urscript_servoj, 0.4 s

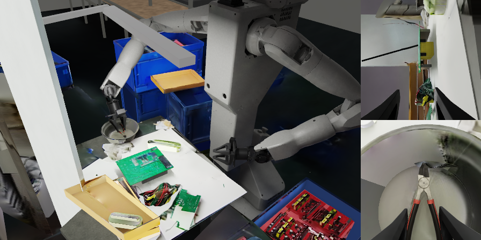R joints -58 -65 91 89 -28 -6 49, 517 -298 54, 2 53 -85, 100 -3 0, 36. L joints -48 41 -17 -116 -77 -1 -31, 246 150 70, 80 -60 -5, -4 3 -100, 40. Camera 959 907 964, -46 -68 -56, -83 56 0
servoj([-1.0186, -1.1400, 1.5946, 1.5594, -0.4841, -0.0987, 0.8540]) # right
rq_move(153) # right
servoj([-0.8428, 0.7222, -0.2963, -2.0161, -1.3459, -0.0184, -0.5325]) # left
rq_move(142) # left

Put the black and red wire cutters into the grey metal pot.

servoj([-0.9405, -1.1035, 1.5479, 1.5026, -0.4537, -0.0711, 0.8393]) # right
rq_move(255) # right
